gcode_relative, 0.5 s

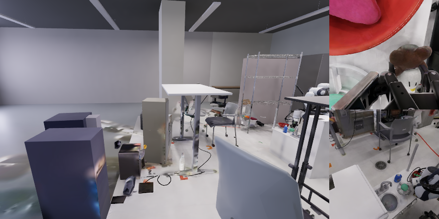R 492 -75 20, -2 -5 -100, -99 -14 3, 37. Camera 2762 2234 971, -4 -97 -24, -100 5 0

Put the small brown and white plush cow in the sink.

G91 G1 X4.2 Y19.5 Z41.4 A0.0 B0.0 C0.0 S0.0
